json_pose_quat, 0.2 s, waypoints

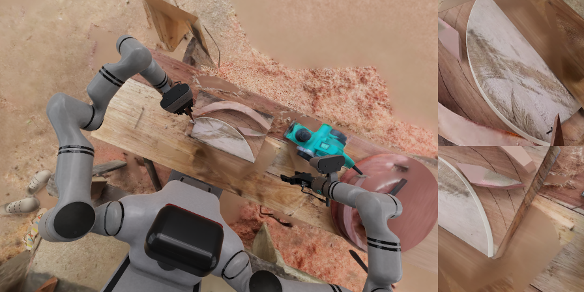R 245 -320 164, -14 26 -95, 47 -83 -30, 62. L 319 150 122, -25 -41 -88, -86 51 0, 18. Camera 313 14 908, -9 -4 -99, 39 -92 0
{"right": {"position": [0.245, -0.320, 0.164], "rotation": [0.147, -0.955, -0.254, 0.035], "gripper": 0.062}, "left": {"position": [0.319, 0.150, 0.122], "rotation": [0.215, 0.480, -0.842, 0.121], "gripper": 0.018}}

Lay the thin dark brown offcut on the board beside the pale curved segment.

{"right": {"position": [0.244, -0.320, 0.165], "rotation": [0.147, -0.956, -0.252, 0.035]}, "left": {"position": [0.357, 0.112, 0.112], "rotation": [0.175, 0.618, -0.750, 0.160], "gripper": 0.000}}
